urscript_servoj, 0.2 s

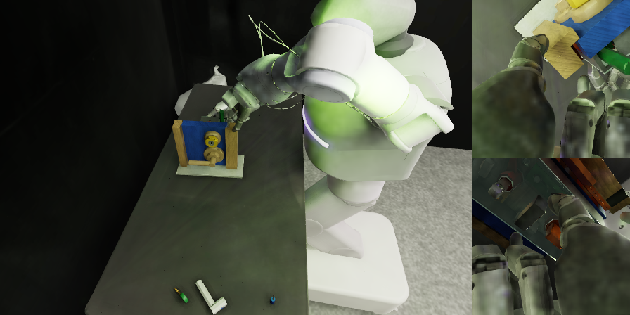R joints 39 -48 30 82 -70 -7 23, 480 -113 121, 12 92 -37, -99 13 2, 51, tips -56 -59 201, -53 -120 200, -29 -73 101, -9 -76 96, 11 -84 87. L joints 138 -16 -48 107 -115 -1 10, 415 -20 229, 52 12 -85, 8 -99 -9, 58, tips -52 63 199, -51 132 198, -23 80 98, -2 81 92, 15 86 84. Camera 364 727 826, 4 -70 -72, -100 -5 0
servoj([0.6767, -0.8300, 0.5250, 1.4238, -1.2164, -0.1193, 0.4018]) # right
rq_move(115) # right
set_thumb([-0.056, -0.059, 0.201]) # right
set_index([-0.053, -0.120, 0.200]) # right
set_middle([-0.029, -0.073, 0.101]) # right
set_ring([-0.009, -0.076, 0.096]) # right
set_little([0.011, -0.084, 0.087]) # right
servoj([2.4070, -0.2821, -0.8398, 1.8669, -2.0026, -0.0152, 0.1799]) # left
rq_move(100) # left
set_thumb([-0.052, 0.063, 0.199]) # left
set_index([-0.051, 0.132, 0.198]) # left
set_middle([-0.023, 0.080, 0.098]) # left
set_ring([-0.002, 0.081, 0.092]) # left
set_little([0.015, 0.086, 0.084]) # left

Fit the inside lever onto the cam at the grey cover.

servoj([0.6727, -0.8443, 0.5301, 1.4324, -1.2089, -0.1183, 0.4024]) # right
rq_move(108) # right
servoj([2.4148, -0.2854, -0.8362, 1.8666, -1.9963, -0.0144, 0.1908]) # left
rq_move(94) # left
set_index([-0.051, 0.131, 0.198]) # left
